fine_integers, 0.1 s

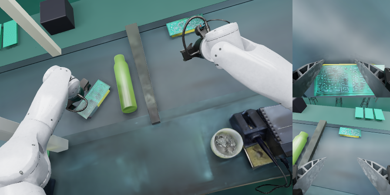R 564 -208 182, 58 7 -81, 14 -99 1, 82. L 574 303 22, 18 17 -97, 69 -72 0, 82. Camera 141 -47 857, 39 8 -92, -21 -96 -17
56441,-20805,18220,-29527,-2040,-9469,8190,57445,30310,2166,-28074,-11312,-3490,8192

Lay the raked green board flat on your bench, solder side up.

56441,-20805,18220,-29527,-2040,-9469,8190,57276,30334,1966,-28078,-11405,-3411,8260
